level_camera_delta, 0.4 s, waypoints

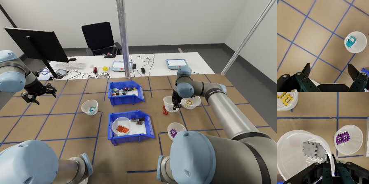R 263 694 474, 1 99 -15, 5 -15 -99, 7. L -568 552 438, -2 100 4, 82 0 58, 90. Camera 901, 0 74 68, 100 0 0

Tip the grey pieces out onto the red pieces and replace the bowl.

R500506505460500498499 L500500500
